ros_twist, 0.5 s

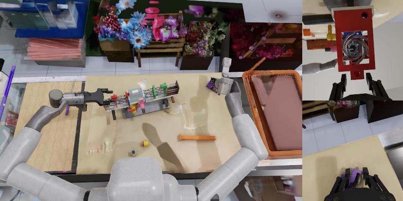R 639 -454 46, 59 -16 -79, -24 -97 1, 26. L 479 153 194, 20 -90 -38, 98 22 0, 43. Camera 41 -40 1125, 40 -1 -92, -3 -100 -1

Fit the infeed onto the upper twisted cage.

right_twist: {linear: {x: -0.001, y: -0.001, z: 0.000}, angular: {x: 0.01, y: 0.00, z: 0.00}}
right_gripper: {position: 0.052}
left_twist: {linear: {x: 0.000, y: 0.000, z: 0.000}, angular: {x: 0.00, y: 0.00, z: 0.00}}
left_gripper: {position: 0.043}
